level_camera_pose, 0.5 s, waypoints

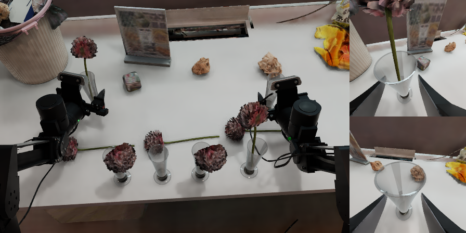R 240 776 561, -18 30 94, 98 -1 19, 69. L -268 769 583, 28 29 91, 96 0 -29, 70. Camera 849, -3 84 54, 100 4 0
R560694390482530594598499519069 L433692396528529591596500471070

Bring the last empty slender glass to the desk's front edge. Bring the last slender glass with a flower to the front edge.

R560694391482530594598499519066 L433692397528530591596500471066
